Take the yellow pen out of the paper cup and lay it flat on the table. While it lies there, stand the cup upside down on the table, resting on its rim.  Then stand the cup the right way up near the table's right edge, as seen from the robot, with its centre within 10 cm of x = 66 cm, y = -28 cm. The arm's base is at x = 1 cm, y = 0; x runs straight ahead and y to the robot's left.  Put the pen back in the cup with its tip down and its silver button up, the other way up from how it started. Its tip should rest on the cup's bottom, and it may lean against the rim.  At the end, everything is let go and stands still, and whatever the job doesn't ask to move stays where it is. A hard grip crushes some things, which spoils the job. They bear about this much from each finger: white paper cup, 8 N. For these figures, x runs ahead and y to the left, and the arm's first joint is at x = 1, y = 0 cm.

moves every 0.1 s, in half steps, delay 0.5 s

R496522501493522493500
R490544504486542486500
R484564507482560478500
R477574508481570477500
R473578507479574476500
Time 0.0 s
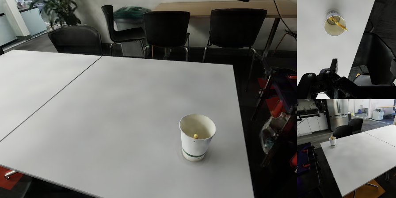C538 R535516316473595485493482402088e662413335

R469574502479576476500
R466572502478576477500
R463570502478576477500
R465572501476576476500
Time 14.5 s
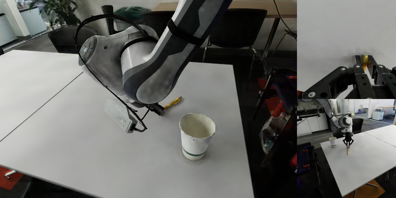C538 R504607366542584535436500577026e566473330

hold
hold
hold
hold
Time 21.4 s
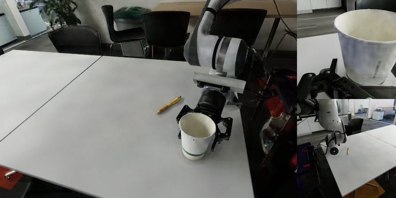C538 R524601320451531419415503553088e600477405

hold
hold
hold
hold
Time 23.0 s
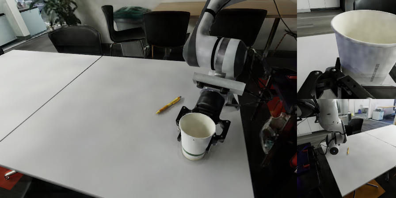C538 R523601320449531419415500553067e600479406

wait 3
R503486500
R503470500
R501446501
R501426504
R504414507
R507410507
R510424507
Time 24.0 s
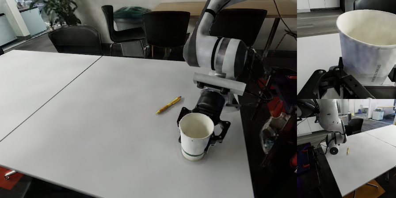C538 R523600320449530419415500553068e601478406

R513440507503496494500
R511460506502498493500
R508474506500498492500
R506482506499500493500
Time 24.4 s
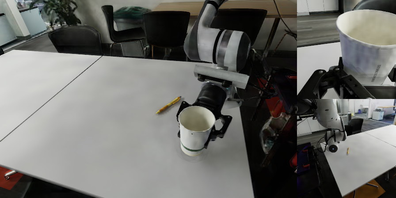C538 R522591319448529420416498554068e603473406

R503486506499500493500
R501488504497500494500
R500488506
R500488506
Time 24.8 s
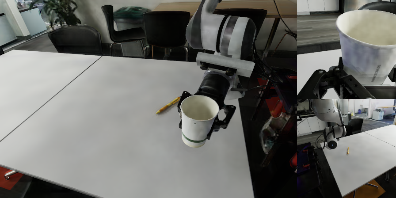C538 R523585319448530420415497553068e605466405

R500488503
R500490500
R501494499
R501498496
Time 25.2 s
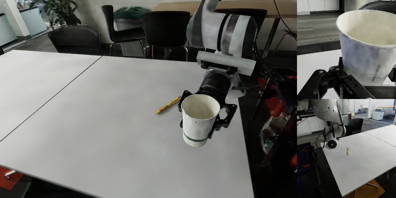C538 R523585320449530420416499554068e606465405

hold
hold
hold
R500504500
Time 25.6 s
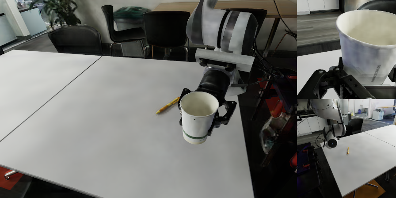C538 R523583321449531420416500554068e606463404

R500504500
R500506500
R500506500
R499504501
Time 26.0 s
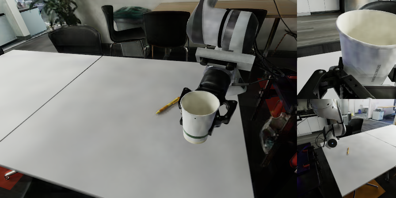C538 R523582320449530419415500553068e606463404

R497504500
R497502500
R497502500
R497502500
R496502501
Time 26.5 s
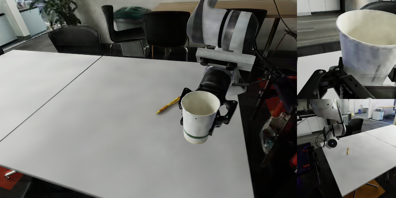C538 R524583320449530419415500553068e606463404

R496502501
hold
hold
hold
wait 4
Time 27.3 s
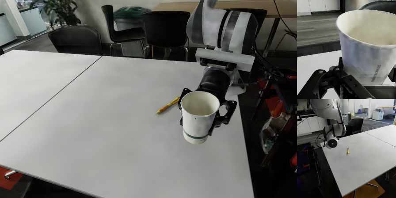C538 R523583320449530419415500553068e606463404

hold
R496480542515494521500
R494460586529488544500
R494442626540484564500
R499430648545484573500
R507426654548484579500
R513428649550484580500
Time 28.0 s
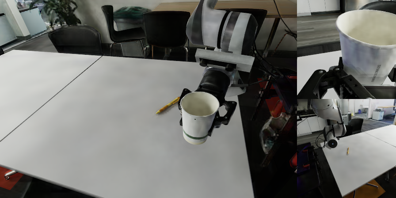C538 R523583320450530419415499552068e607462404

R518434639550484580500e571444493
R519438635550484580500e565454495
R523444631551484579500
R528446629552486580500
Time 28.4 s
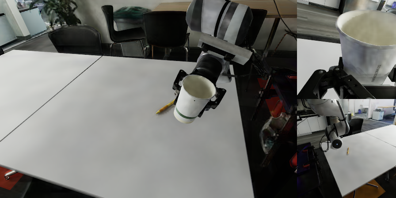C538 R520576340446528421418462542068e615458406

R535450628551488581500
R540454628550490583500
R549462625550492583500
R552466625550494586500
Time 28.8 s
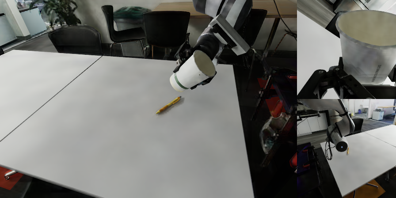C538 R522568361442524422438425523068e626453407

R556472621548496587500
R559478618547498588500
R565486616547502588500e580558528
R569490614545504590500e582568527
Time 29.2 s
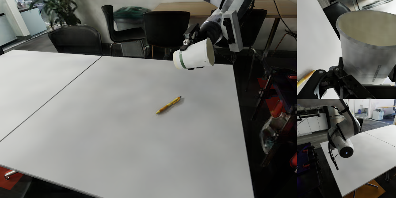C538 R528562380438520424470405499068e636452408

R576494613547508591500
R579496613547510591500
R584498613547514591500
R589502612547516591500
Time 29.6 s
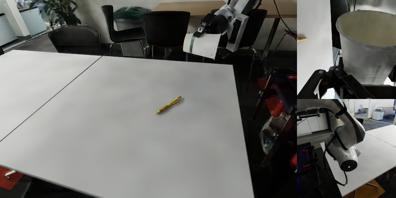C538 R538558397434512425509403476068e647456411

R593504610547520591500
R596508610547522591500
R597510612547526591500
R599514611547528591500
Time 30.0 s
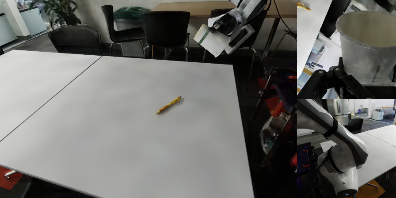C538 R552558412431501428544422456068e659465413

R586530600541528583500
R573544590536528574500
R544574569526524556500e482644501
R520596550519518543500e452638505
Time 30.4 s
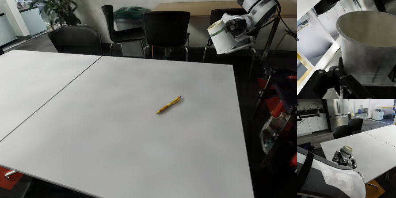C538 R568559426428488432565455439068e671479414

R498610530514512529500
R478610518512508521500
R467592509512508516500
R467576504511508514500e429570502
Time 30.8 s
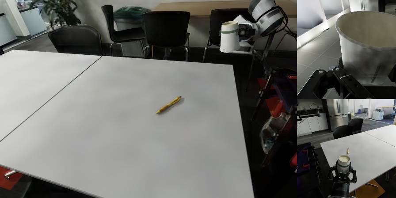C538 R582565437427474437568487428068e676496413

R474556505511508511500e439548503
R480540511511508511500
R484520518511510511500
R488508522508510511500
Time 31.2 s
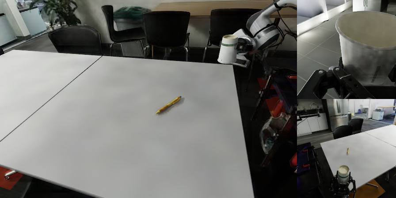C538 R582581438428470438567493426068e670511414

R491504525508512511500e477510502
R493504524507514510500e480508503
R490504521507514510500
R488504520508512509500
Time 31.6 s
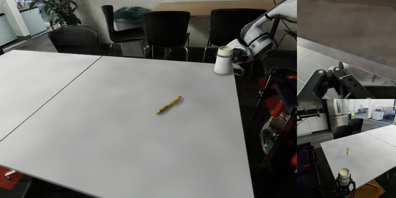C538 R580589435429471436568494427068e664518414

R488504520510512507500
R490502518508510506500
R491500511506508506500
R494500506503504503500
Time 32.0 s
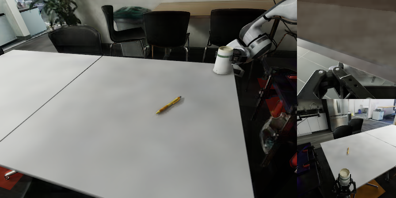C538 R580590435429469436568494427068e661519414

R497502503501502501520
R499502501500502500520
R499502501500500500517
R499500499499500499509
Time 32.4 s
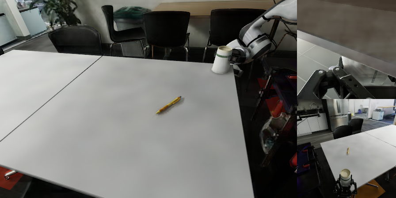C538 R579590438428469438565499424068e660519414

hold
hold
hold
hold
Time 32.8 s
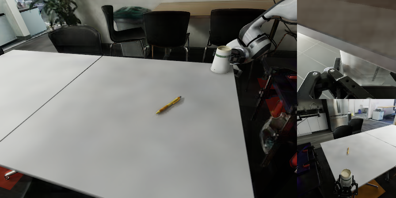C538 R579590438427470438565500424088e660519414

hold
hold
hold
hold
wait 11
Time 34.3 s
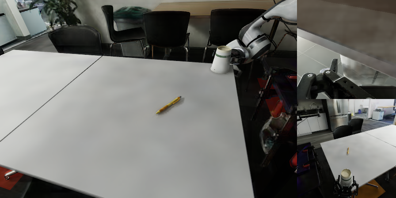C538 R578590438427470439565500424088e660519414

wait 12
R500502500501500501479
R500502500501500501479
R500502500501500501482
R500502500500500500491
hold
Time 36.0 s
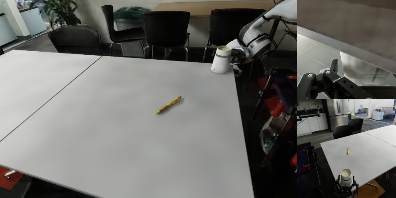C538 R579590438427470439565499424088e660519414

hold
hold
hold
hold
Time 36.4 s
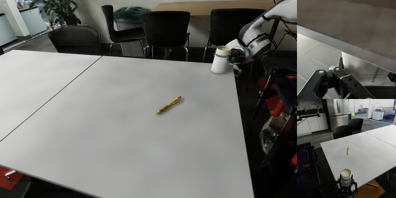C538 R578590438427470439565499424067e660519414

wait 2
R506492503
R508480506
R515466513
R522452517
R524432516
R524414513e517416517
R518402505e517402517
R511394497
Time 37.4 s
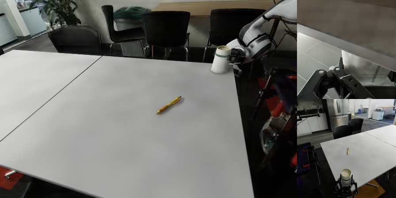C538 R579589439427470439564500423067e661518414

R509410492
R509426489
R507452490
R506470492
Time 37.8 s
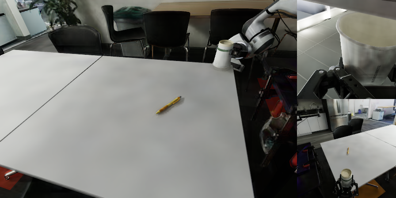C538 R582581442426470439563501423067e663512415

R504484493
R501488496
R501490499
R501490501
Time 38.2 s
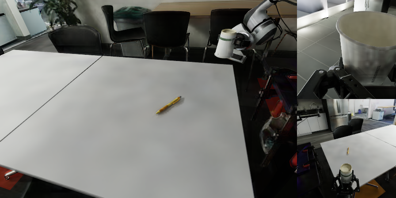C538 R582571442428470437565501424067e665503417

R501492501
R500494500
R499496499
hold
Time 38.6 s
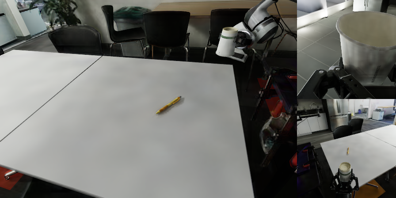C538 R582570441428469438565500424067e666501417

R496504499
R496504499
R497504500
hold
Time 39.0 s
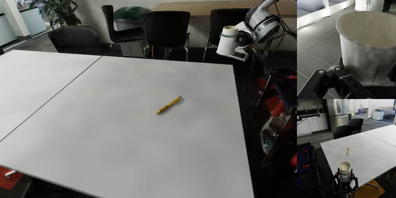C538 R583568442427469439564499423067e666499417

hold
hold
hold
hold
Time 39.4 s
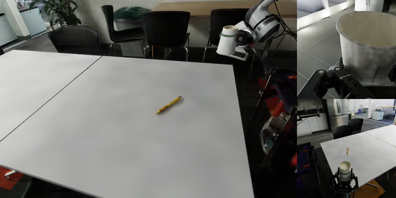C538 R583569441427470439565498424067e666498417

hold
R477494502488496479500
R455486505474494456500
R435476502460490436500
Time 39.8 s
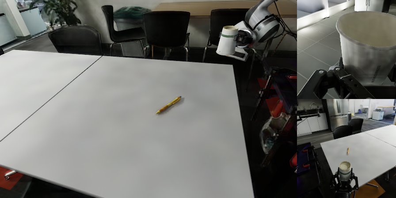C538 R583569441427470439565499424067e665498417

R425466497455488424500
R424462490449488419500
R425464489446492419500
R431468486442496420500
R432474485439500420500
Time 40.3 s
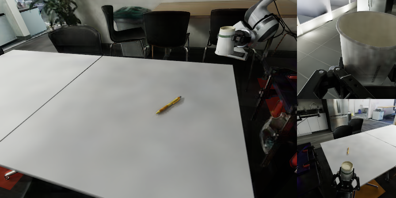C538 R578569443423474441564484424067e663494418

R434480486436504423500
R434484486435506424500
R432488488432510427500
R432492488430512428500
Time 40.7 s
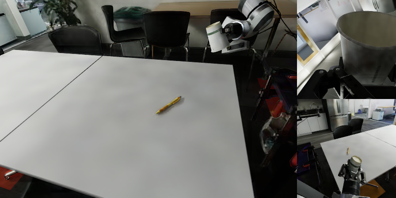C538 R565565445419489442553445435067e656480418

R431496489429516430500
R431502489428518431500
R431506489428520434500
R431512489425522437500
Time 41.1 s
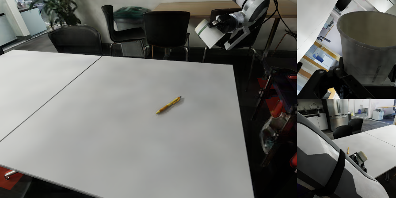C538 R554563445416502446526414455067e648468416

R429518490423524438500
R431522492423526441500
R429528493420528444500
R428532495420530446500
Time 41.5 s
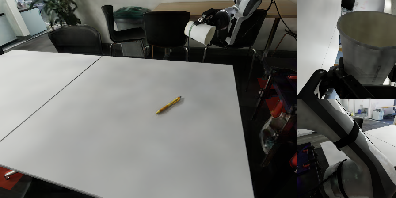C538 R543563445414513451494401485067e640461414

R427538496419532448500
R426542499417532449500
R424548502416534453500
R419554506416536456500
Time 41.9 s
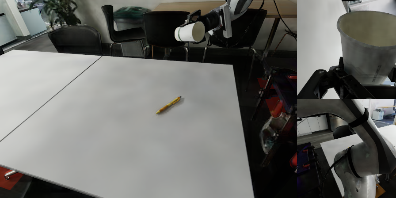C538 R532566445413521456467408521067e632459412

R418562507414536460500
R415568507413538462500
R419572509416536468500
R423576510421534470500
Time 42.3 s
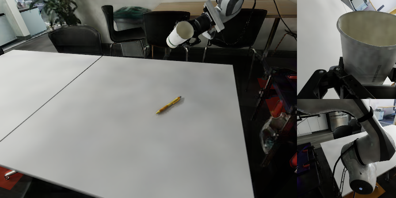C538 R522571445412528461453433557067e624460410

R439580509437528478500
R452582511449522482500
R467582509465516490500
R479580510475510494500
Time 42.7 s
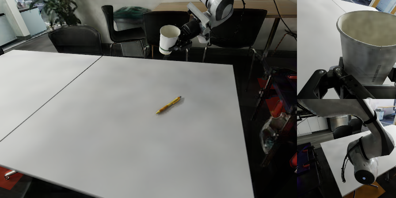C538 R511578445411531466456468584067e617465410

R486572508482508498500
R487564507484506498500
R487552504486504500500e484558501
R486542503487504498500
